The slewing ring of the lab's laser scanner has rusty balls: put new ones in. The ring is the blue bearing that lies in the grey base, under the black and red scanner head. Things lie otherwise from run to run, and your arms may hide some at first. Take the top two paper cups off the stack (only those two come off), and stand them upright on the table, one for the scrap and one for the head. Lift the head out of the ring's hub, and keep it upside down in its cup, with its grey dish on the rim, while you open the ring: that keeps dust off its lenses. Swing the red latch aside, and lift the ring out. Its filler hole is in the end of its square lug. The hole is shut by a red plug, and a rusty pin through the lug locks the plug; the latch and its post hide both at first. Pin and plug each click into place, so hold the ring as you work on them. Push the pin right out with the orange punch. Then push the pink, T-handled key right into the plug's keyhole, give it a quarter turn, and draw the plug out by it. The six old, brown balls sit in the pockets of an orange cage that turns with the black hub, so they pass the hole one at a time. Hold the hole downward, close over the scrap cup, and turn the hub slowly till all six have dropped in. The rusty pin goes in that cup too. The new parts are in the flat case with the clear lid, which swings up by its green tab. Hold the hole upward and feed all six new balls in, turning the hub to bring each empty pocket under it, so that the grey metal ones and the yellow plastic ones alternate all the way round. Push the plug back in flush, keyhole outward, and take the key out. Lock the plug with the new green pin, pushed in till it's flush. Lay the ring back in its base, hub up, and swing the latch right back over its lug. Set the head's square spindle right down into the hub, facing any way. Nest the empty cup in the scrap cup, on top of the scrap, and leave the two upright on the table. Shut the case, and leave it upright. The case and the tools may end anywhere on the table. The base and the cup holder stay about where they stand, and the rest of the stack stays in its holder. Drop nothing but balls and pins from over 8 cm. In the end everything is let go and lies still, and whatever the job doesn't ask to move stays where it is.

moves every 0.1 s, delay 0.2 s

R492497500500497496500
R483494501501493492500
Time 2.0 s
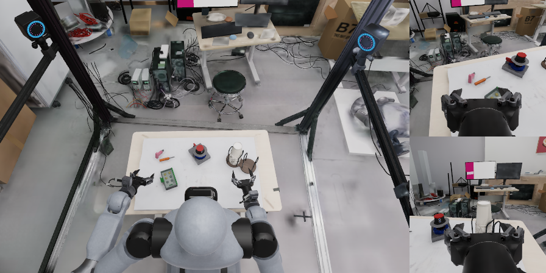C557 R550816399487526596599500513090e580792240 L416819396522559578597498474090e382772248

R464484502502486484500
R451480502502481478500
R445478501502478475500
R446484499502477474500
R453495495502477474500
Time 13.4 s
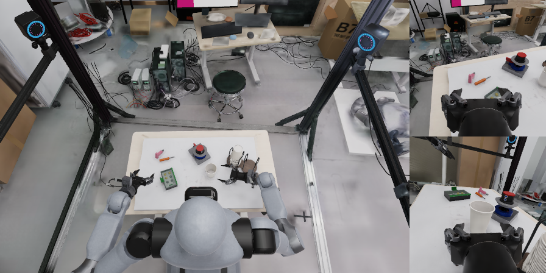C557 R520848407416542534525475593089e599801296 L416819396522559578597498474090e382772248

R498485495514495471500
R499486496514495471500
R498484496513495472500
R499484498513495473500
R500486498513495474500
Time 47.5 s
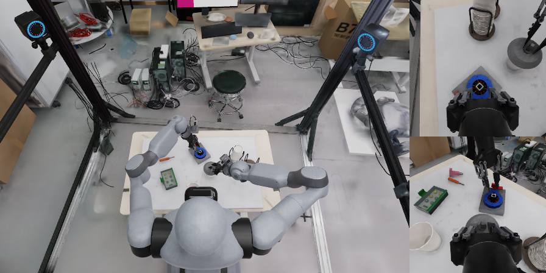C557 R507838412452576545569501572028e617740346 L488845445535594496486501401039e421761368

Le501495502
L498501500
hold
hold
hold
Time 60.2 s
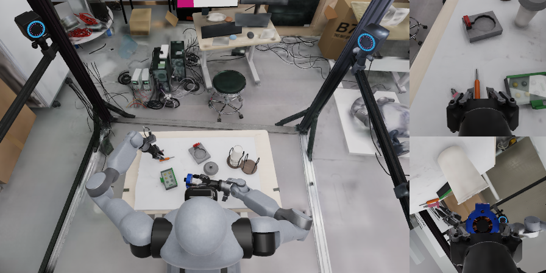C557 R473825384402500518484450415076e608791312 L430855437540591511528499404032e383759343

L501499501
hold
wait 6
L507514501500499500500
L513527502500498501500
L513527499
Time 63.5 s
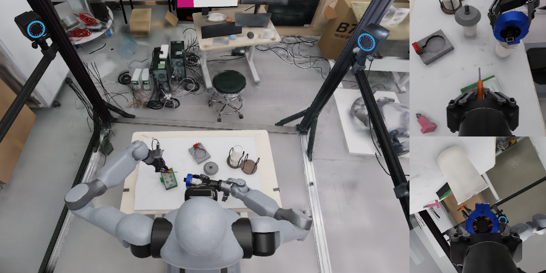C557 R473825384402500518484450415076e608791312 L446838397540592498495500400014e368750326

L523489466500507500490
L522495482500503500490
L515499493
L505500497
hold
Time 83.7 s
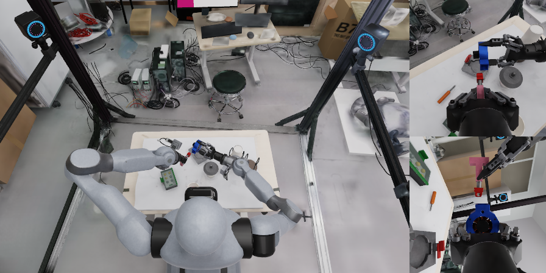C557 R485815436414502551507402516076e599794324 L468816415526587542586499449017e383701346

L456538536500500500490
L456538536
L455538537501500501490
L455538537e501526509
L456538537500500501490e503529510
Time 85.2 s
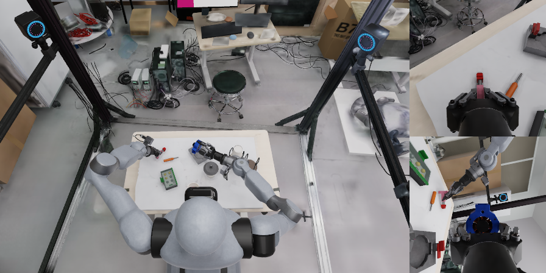C557 R485815436414502551507402516076e599794324 L423862450528586542583500444017e387732356

L501499502500501499523
L501499502500501499523
L500500502500500500520
L500500501500500500505
hold
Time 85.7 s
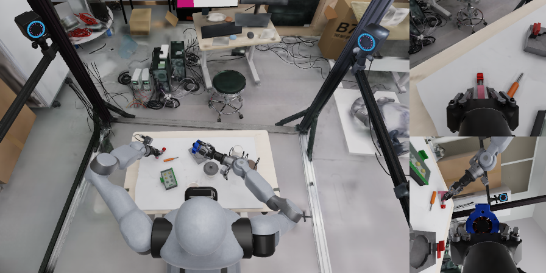C557 R485815436414502551507402516076e599794324 L423862450529586542583499444035e387732356

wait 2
R500494486499499498490 L499494500
R500489473498497496490 L499487499
R497489455498494494490 L500474495499500499500
R495494445497493492490 L502466490498500498500
R495509441496492491490 L510464480495502493500
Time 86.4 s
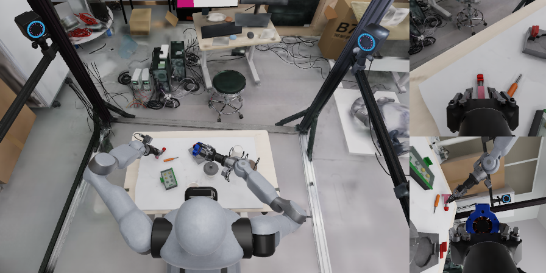C557 R486813428413508548501402519076e605790320 L423857449529586541583499444038e385729354

R494520441497492492490 L517466470492503488500e479488478
R496533449497493493490 L522470459488503484500e479494477
R496539454497494493490 L528471454485504480500
R496531467503493494490 L532474451484504478500
R494521475509492495490 L530477451484504479500
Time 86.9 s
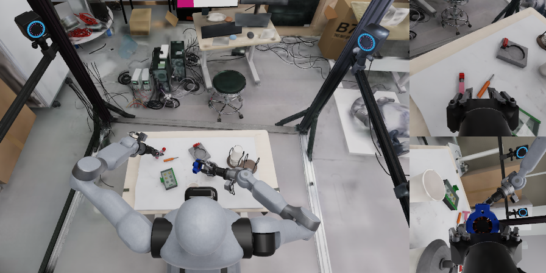C557 R486825402410524537484404522076e613785312 L433841432551582524576470442038e377723345

R493508488516490496490e496504500 L530481448483504479500
R492499493520488496490 L530484447482505478500
R492492499522488497490 L529489446482505478500
R492491500523488498490 L528493447482504479500
R492494497523489498490 L530496445482504478500e502527502
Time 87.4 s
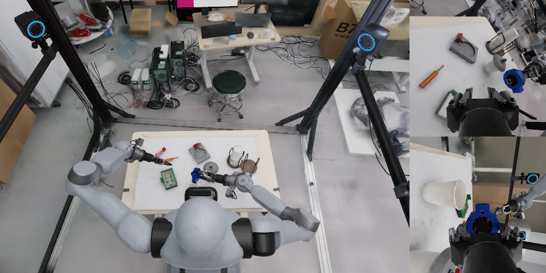C557 R483827395406520526476404488076e613786312 L450829407582557498549427452038e375727342

R493495496523489498490 L530498445482505478500e505533504
R493496494524489499490 L529501448482505479500
R493496494524489500490 L529501452483504480500
R494499491524490501490 L520503465488503486500
R495499491524490501490 L512504477493502492500
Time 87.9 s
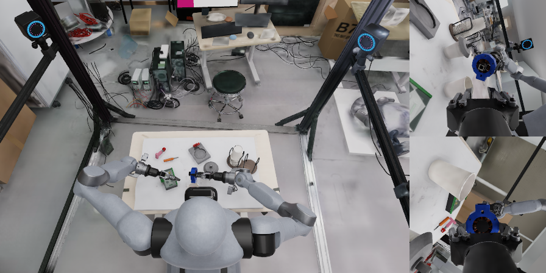C557 R479824392402512513482419444076e611786317 L466826380596517478511404476038e377739344

R496501489524490501490 L505501493497500496500
R496501489525491502490 L502501498
R497503487524491503490
R498505486524491504490
R500506487524492505490
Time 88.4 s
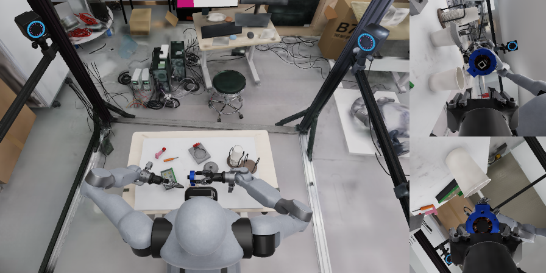C557 R478824386400504499499452412076e608787322 L469828374597508476504402482038e380746346

R501508486524492505490
R501508487522493504490
R501507489520494504490
R500504492514496503490
R499503496508498502490
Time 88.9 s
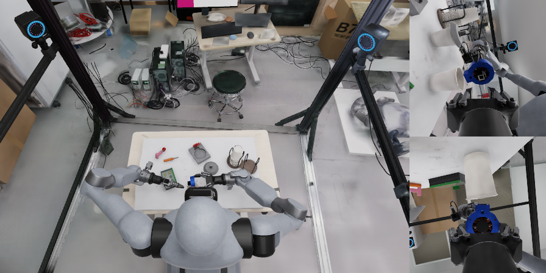C557 R479826378401498485516493401076e604790324 L469827375597508476503402482038e380746346

R499501498504499501490
hold
hold
hold
hold
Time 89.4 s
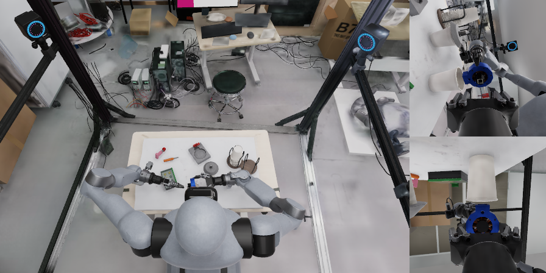C557 R478827377402498482518501402076e603790324 L469827375597508476503402482038e380746346

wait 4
L511499501
L522498502
L524496500
L518497500
L511499501
L508499500
L504499499500500501463
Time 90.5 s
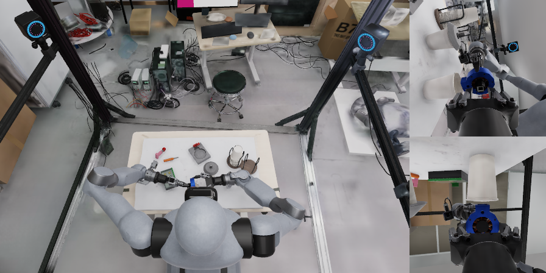C557 R478827377402497482518501402076e602791324 L478827376597508477503402482038e382746348

L502500498500500501463
L500499499500500500474
L499499499500500500477
L499499499503500500477
L500500499506500501477
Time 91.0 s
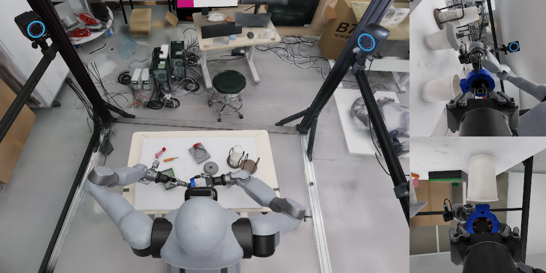C557 R478827377402498482518501402076e602791324 L479827376597509477504402481025e381745347

L500500500514501502490
L500500500520501503490
L500499499522500504490e481490480
L500499498522500504490e479491477
L500499499523500503490
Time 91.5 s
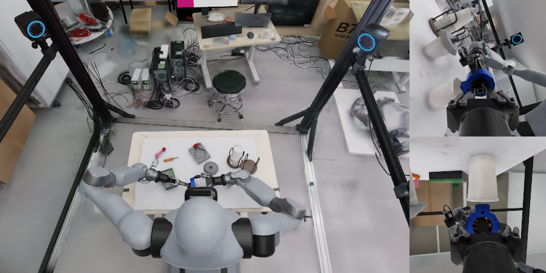C557 R478827377402498483517501402076e602791324 L479828377596519480509411456025e377742344

L500499499523500503490
L500499499523500504490
L500498499523500504490
L500498499523500504490
L500499499523500503490e486497475
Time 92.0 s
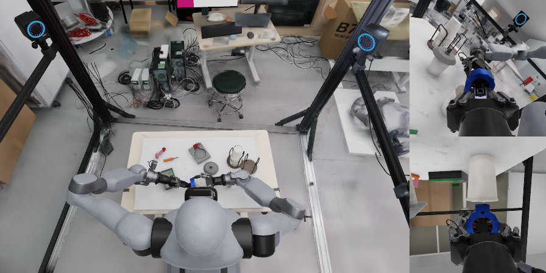C557 R478827377402498482518501402076e602791324 L479828377594533491515438423025e370738333

L500499499523500503490e487499475
L500499499523499503490
L500499499523499504490
L500499499522500504490
L500499499522500503490
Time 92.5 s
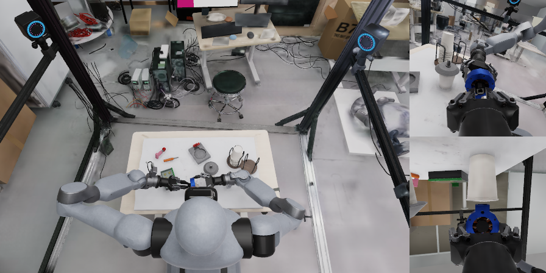C557 R478827377402497482518501402076e602791324 L478828377591541507518477404025e364736323

L500499499523500503490
L500499498522499503490
L500499498522499503490e494504482
L500499498522500503490e495506484
L500499499522500503490
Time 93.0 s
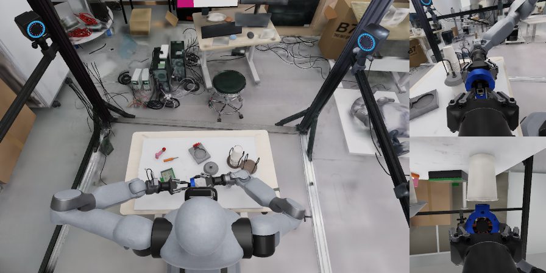C557 R478827377402497482518501402076e602791324 L478828378587542525518520404025e362735315

L500499499523500503490
L500500499523499503490
L500500498522499503490
L500500498522499503490
L500500499522500504490
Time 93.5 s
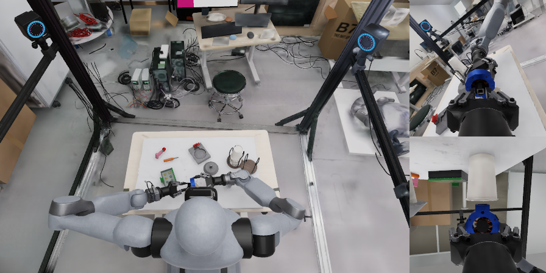C557 R478827377402497482518501402076e602791324 L478828378585535540515556419025e361738312

L500500499522500504490
L500500499522500503490
L500501499522500503490e503517502
L500501499523500503490e504518501
L500500499523500503490
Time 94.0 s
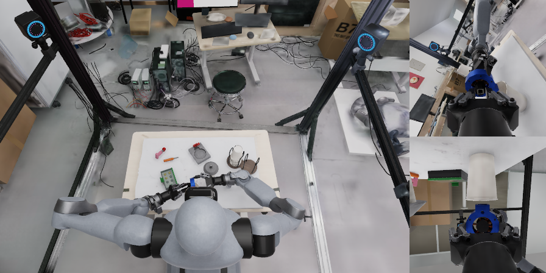C557 R478827377402497482518501402076e602791324 L478827379582521553508588453025e362743314

L500500499523500503490
L500500499523500504490
L500500499523500504490
L500500499523500503490
L500500499523500503490
